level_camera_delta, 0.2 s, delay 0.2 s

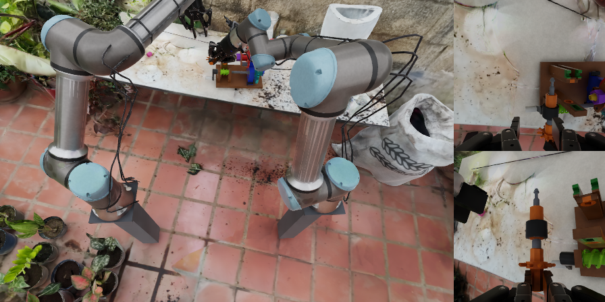R -46 774 897, -56 79 24, 82 58 2, 17. L -99 707 980, 18 97 -18, 98 -18 3, 43. Camera 944, 2 87 50, 100 -2 0

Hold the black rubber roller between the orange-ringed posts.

R500500500500500500484 L541552489500500500499
